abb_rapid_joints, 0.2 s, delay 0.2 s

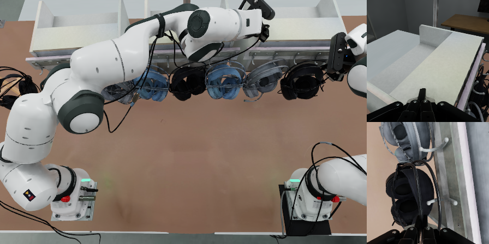R joints 7 -46 -9 -159 -2 135 -82, 402 -519 330, 38 9 -92, 92 -12 37, 7. L joints -45 44 -19 -64 27 165 -14, 509 -274 425, 44 -74 -51, -86 -51 0, 0. Camera -92 16 1048, 36 1 -93, 0 -100 -1
T_ROB_R: MoveAbsJ [7.2,-46.3,-8.9,-159.1,-2.4,135.2,-81.9], vmax, fine, tool0;
T_ROB_R: g_MoveTo 6.7;
T_ROB_L: MoveAbsJ [-44.8,44.3,-19.0,-63.8,26.9,165.3,-14.2], vmax, fine, tool0;
T_ROB_L: g_MoveTo 0.0;

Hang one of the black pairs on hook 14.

T_ROB_R: MoveAbsJ [7.7,-46.1,-9.0,-159.7,-2.7,135.6,-82.3], vmax, fine, tool0;
T_ROB_R: g_MoveTo 0.0;
T_ROB_L: MoveAbsJ [-45.2,45.4,-18.7,-64.3,27.0,164.3,-14.3], vmax, fine, tool0;
